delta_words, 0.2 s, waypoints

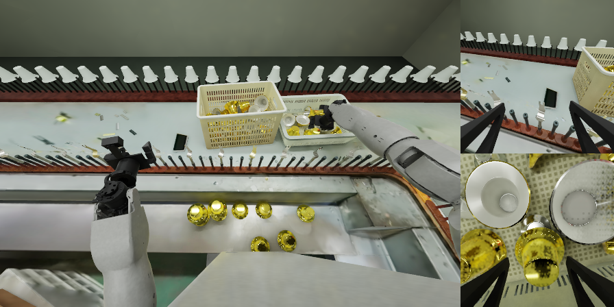R 532 679 607, 4 96 29, 99 1 -17, 78. L -348 435 297, -23 26 94, 97 0 24, 90. Base. Head 0 58. Camera 944, 0 85 53, 100 0 0

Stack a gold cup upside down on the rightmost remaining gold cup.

R left 4 up 11 near 2 tipaway 1 open 2 L right 0 tipaway 0 close 1 B500500500
